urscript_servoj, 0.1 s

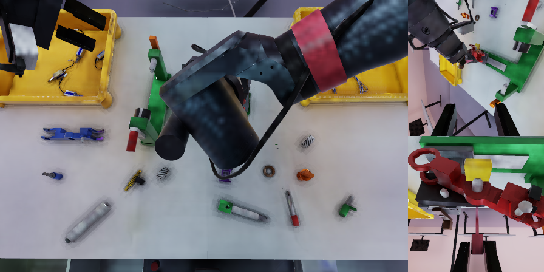R joints -110 -30 107 -107 -37 81 -141, 417 -21 186, 71 -8 -70, 9 100 -2, 14. L joints -62 71 -34 -79 124 77 -111, 410 185 297, -3 -76 -65, -12 65 -75, 43. Camera 143 3 602, 29 0 -96, 1 -100 0
servoj([-1.9216, -0.5264, 1.8608, -1.8672, -0.6375, 1.4182, -2.4684]) # right
rq_move(178) # right
servoj([-1.0870, 1.2392, -0.5984, -1.3822, 2.1606, 1.3384, -1.9339]) # left
rq_move(13) # left

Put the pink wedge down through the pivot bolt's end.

servoj([-1.9138, -0.5202, 1.8649, -1.8602, -0.6326, 1.4166, -2.4643]) # right
rq_move(255) # right
rq_move(12) # left
